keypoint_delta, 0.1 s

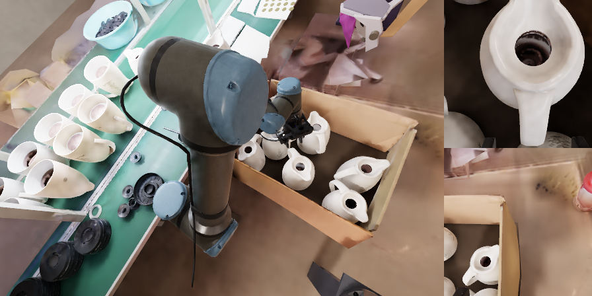R 459 330 68, 24 87 43, 84 3 -54, 88. L 113 840 367, 8 96 -26, -96 0 -28, 57. Camera 764, -23 89 40, 97 25 0

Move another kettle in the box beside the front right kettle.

L496506503504500501496500496
